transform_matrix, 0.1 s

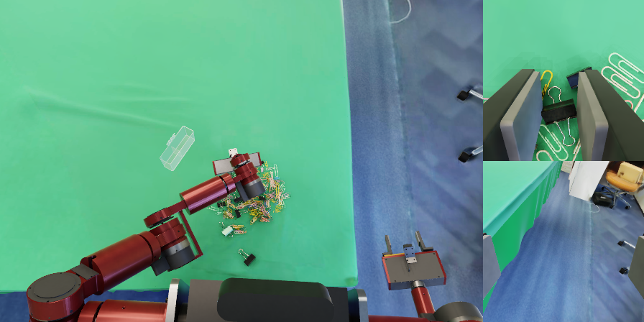R 289 -426 100, 93 2 -37, 13 -95 27, 78. L 532 96 19, 33 9 -94, 26 -96 0, 19. Camera 7 46 1262, 40 2 -92, 5 -100 0
right matrix: 0.344 0.129 0.930 0.289 0.296 -0.955 0.023 -0.426 0.891 0.268 -0.366 0.100; gripper: 0.078
left matrix: 0.908 0.265 0.326 0.532 0.250 -0.964 0.087 0.096 0.337 0.002 -0.941 0.019; gripper: 0.019

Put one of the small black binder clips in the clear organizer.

left matrix: 0.907 0.266 0.326 0.532 0.251 -0.964 0.088 0.096 0.338 0.002 -0.941 0.019; gripper: 0.014
